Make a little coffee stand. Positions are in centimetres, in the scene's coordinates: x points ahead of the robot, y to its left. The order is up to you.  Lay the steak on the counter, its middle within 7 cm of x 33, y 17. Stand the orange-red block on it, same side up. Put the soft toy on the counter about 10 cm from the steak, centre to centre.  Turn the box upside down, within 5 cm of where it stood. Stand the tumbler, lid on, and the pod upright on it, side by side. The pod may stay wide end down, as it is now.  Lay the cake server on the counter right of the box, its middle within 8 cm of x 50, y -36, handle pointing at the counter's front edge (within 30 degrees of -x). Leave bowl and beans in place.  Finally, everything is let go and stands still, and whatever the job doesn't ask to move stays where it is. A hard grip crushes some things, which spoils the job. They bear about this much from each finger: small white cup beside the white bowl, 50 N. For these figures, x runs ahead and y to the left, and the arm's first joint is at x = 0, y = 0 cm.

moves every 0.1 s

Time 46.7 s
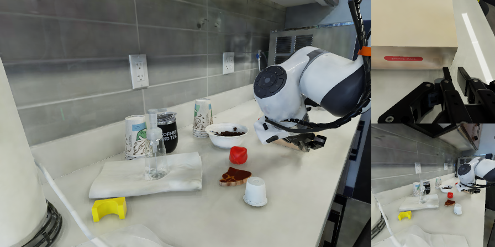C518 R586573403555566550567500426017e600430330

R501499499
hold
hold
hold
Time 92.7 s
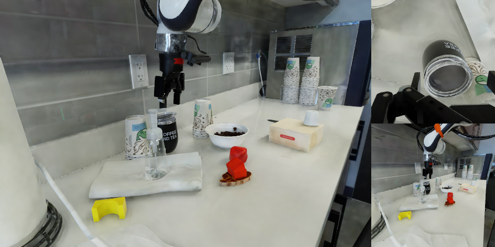C518 R481543416491599503459499409089e582441349

R501498500
R501498500
R501499499
R502499499
R502499499
R502499499
R502499499
R502499499
R502510499
R503520498
R503531499
R500540500
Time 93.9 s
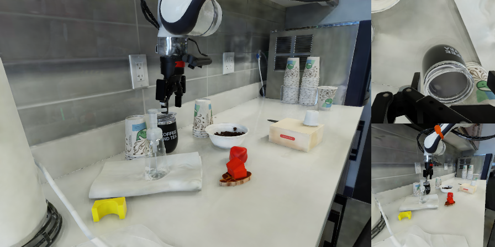C518 R483545416492600503459499409089e581441350

R492541504
R486539507
R480530509
R477521511
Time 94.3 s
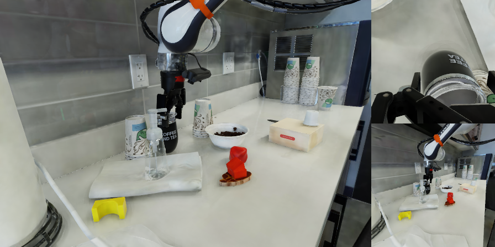C518 R482556416493600502459499409089e578444353

R475512512
R475507512
R480505510
R485505508
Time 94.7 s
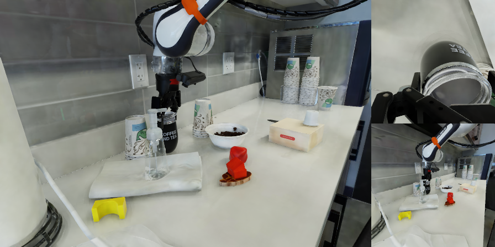C518 R477557418492600503459499409089e576447355

R490505506
R492505505
R493504504
R493504504
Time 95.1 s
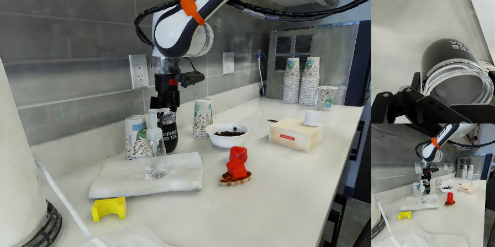C518 R477558419491600503459499409089e575448356

R493504503
R495503503
R496502502
R498501502
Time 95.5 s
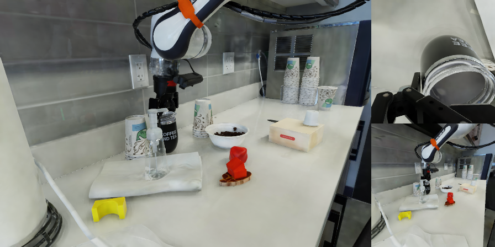C518 R475559419491600503459499409089e574449357

hold
hold
hold
hold
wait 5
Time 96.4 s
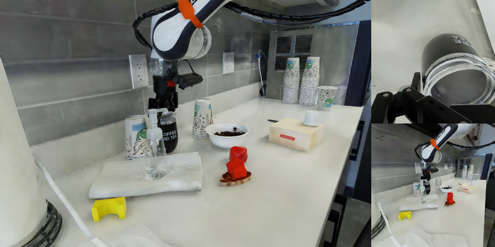C518 R475559420490599503459499409089e574449357

R501499499500500500460
R501499499500500500460
R501499499500500500460
R501500499500500500460
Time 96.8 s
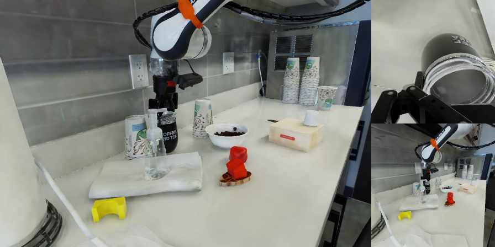C518 R475559420490599503459499409082e574449357

R501500499500500500460
R501500499500500500460
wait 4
R501485499
R501470499
R501458499
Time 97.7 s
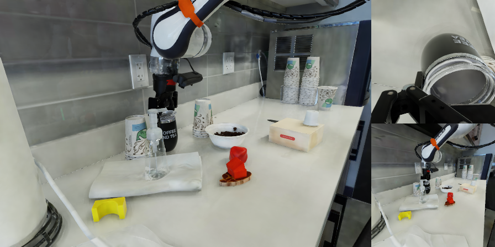C518 R475558420490599504459499409082e574449357

R502449498
R502458497
R501472496
R499485495
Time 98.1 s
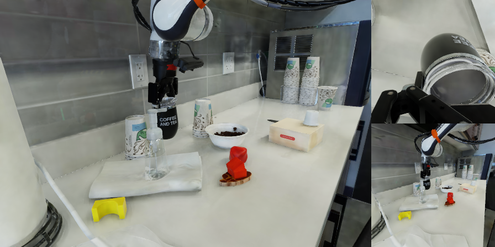C518 R476546421490599507459502409082e577445353

R498494495497500499490
R498496496497500499490
R498496496497500499490
R497495497497500500490
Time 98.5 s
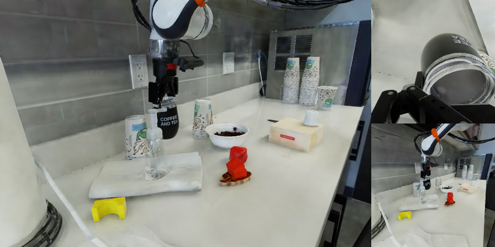C518 R476546420491599506459502409082e577445353

R496495499
R496497500
R498499501
R499501501
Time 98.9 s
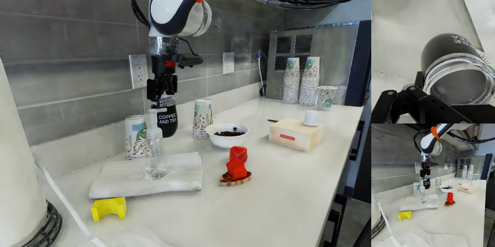C518 R475544419491599504458500409082e577445353

R499503502
R499503502
R500502501
hold
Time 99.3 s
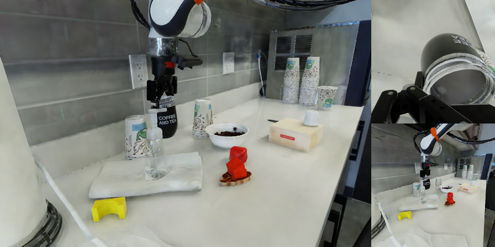C518 R475545419491600504459500409082e577445353

hold
hold
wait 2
R514494501500503500490
R527490503500506500490
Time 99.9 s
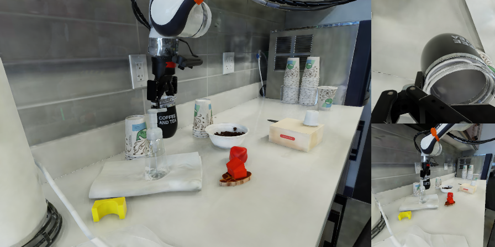C518 R475545420490599503458499409082e578445353

R552484505500510500490
R574479504501514499490
R592479502501516499490
R601480500502517499490
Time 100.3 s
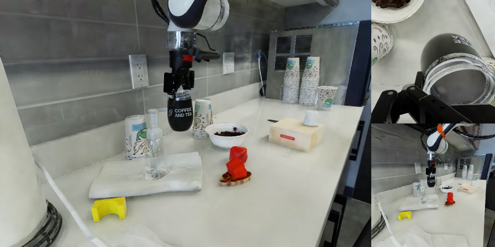C518 R489541424491600503450498414082e584440350

R604485498502517499490
R603490497503517500490
R601494497503517501490
R600497497503517501490
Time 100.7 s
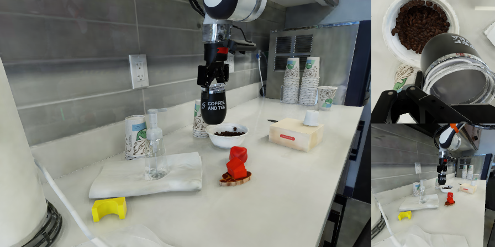C518 R517537426493600503436498423082e596432339

R599498498503516501490
R598498499504515501490
R596497499504515502490
R595496499504515502490
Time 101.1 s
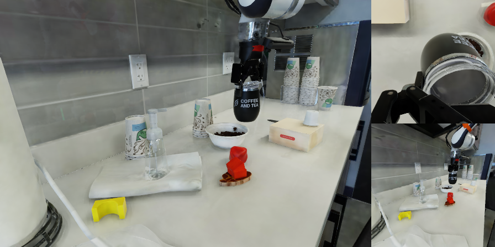C518 R549537429495600505423499436082e606429328

R593494499503516502490
R591493499503518502490
R577501498503516501490
R564509497503513501490
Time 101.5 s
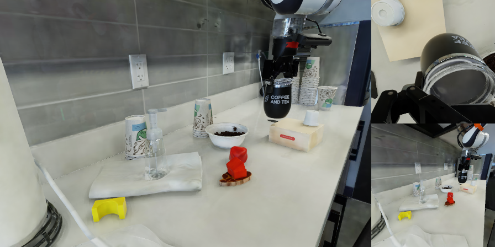C518 R572535430495600506414499448082e612428320

R540516496503508500490
R523521496503504500490
R511520497503501499490
R506518498503500499490
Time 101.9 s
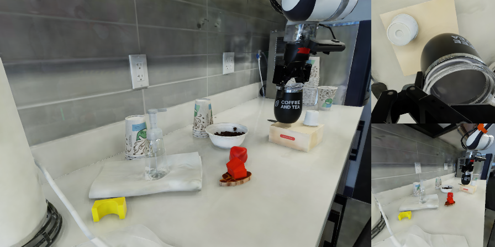C518 R581540429494600506411498454082e613428319

R505513500503500499490
R505508501503500499490
R505505502503500499490
R505503502503500499490
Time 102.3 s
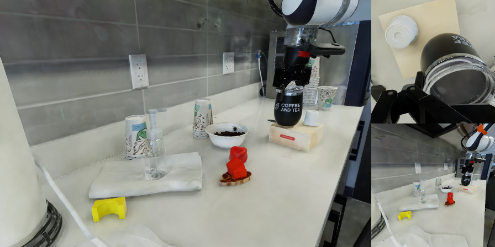C518 R581542429494600506411498454082e613428320

R505503502503500499490
R505503501
R505503501
R504502500
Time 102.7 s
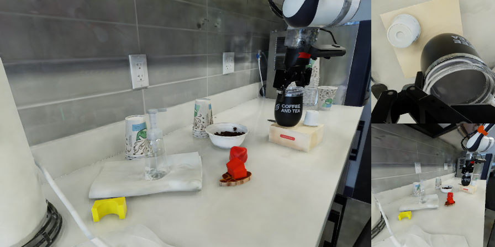C518 R582543430495600508411499454082e613428320

R502500499
hold
R499499498
R499499498
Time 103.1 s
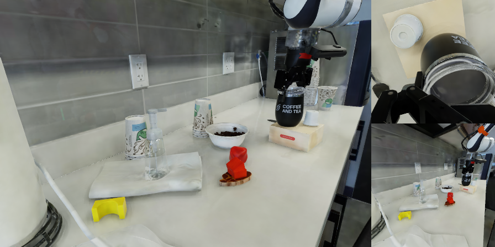C518 R583543430495600509411500454082e614428319

R499499498
R499499499
R499499499
hold
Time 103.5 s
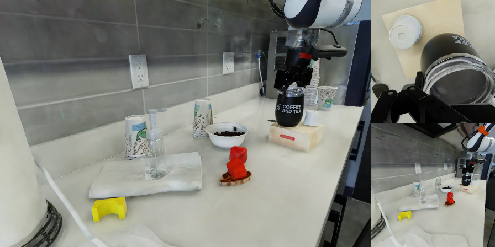C518 R582543429495599509411500454082e614428319

hold
hold
hold
hold
R500500500500500500514
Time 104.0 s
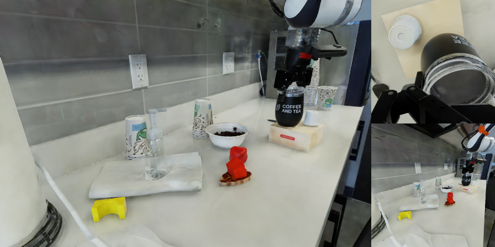C518 R582543429495599509411500454082e614428319

R500500500500500500507
R500500500500500500507
hold
hold
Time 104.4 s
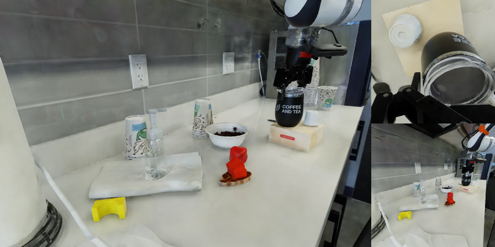C518 R582542429495599510411500454088e614428318

R500502499
R500503499
R500503499
R500502500
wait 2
R506494489
R512487478
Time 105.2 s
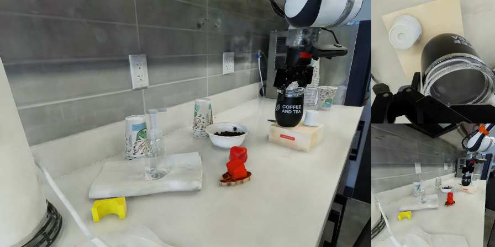C518 R583542429495599509411500454088e614428317

R519476464
R524465452
R522446457
R518433465
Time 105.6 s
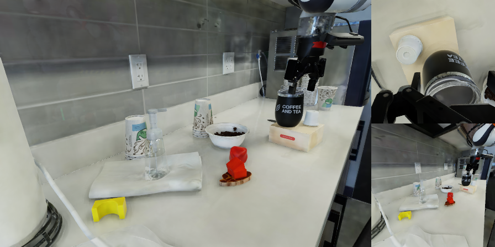C518 R587533419496600508411500454088e619429305

R512433477
R508440486
R506461494
R505479498
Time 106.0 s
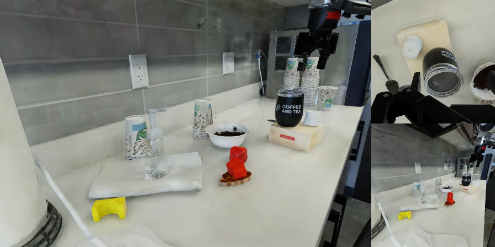C518 R589518415494599511411500454088e623433293

R504492500
R504497500
R503497500
R503497500
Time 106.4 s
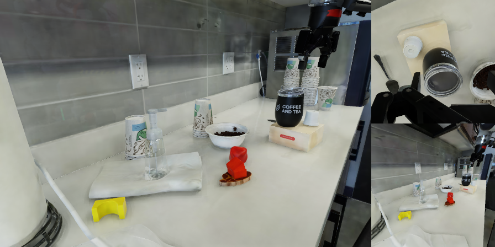C518 R589517415495599510411500454088e623433293

R503497501
R502497502
R501498502
hold
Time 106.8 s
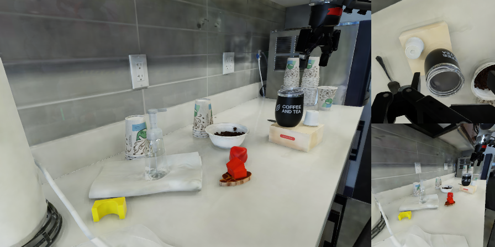C518 R590516415495599509411500455088e622432293

hold
hold
hold
hold
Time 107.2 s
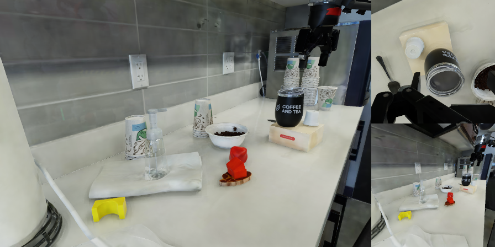C518 R590516415496600509411500455088e622432294

hold
hold
hold
hold
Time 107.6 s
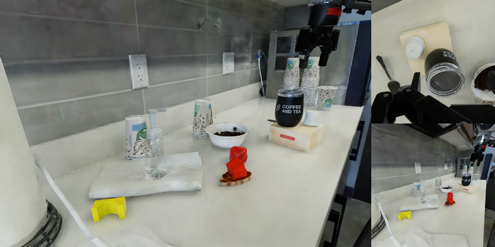C518 R590516415496600509411500454088e622432294

hold
hold
hold
hold
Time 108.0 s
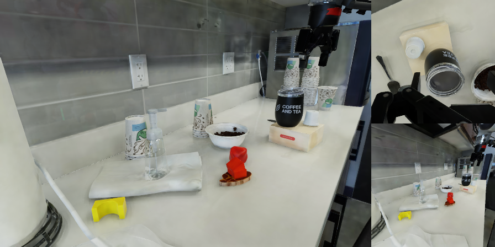C518 R590516415496600509411500454088e622432294

hold
hold
hold
hold
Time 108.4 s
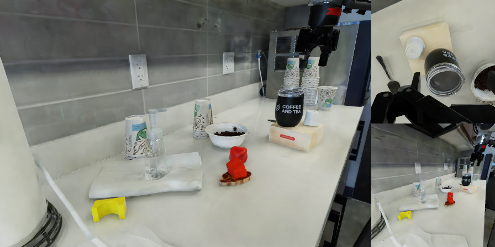C518 R590516415496600509411500454088e622432294

done
